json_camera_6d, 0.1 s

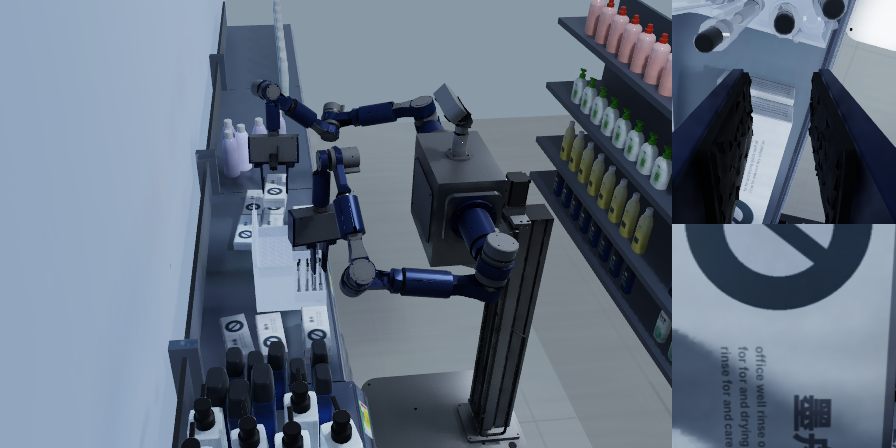R -190 -109 2123, 1 94 33, -100 1 -2, 66. L -44 111 1743, -4 85 52, 94 -15 32, 20. Camera 1227, 0 -83 -56
{"right": {"position": [-0.190, -0.109, 2.123], "rotation": [0.021, 0.334, -0.942, -1.000, 0.012, -0.018], "gripper": 0.066}, "left": {"position": [-0.044, 0.111, 1.743], "rotation": [-0.348, -0.501, 0.792, 0.937, -0.151, 0.316], "gripper": 0.020}}

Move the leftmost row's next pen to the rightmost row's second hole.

{"right": {"position": [-0.162, -0.094, 2.101], "rotation": [0.038, 0.335, -0.941, -0.999, 0.022, -0.032], "gripper": 0.052}, "left": {"position": [-0.048, 0.123, 1.757], "rotation": [-0.353, -0.499, 0.792, 0.935, -0.155, 0.320], "gripper": 0.020}}
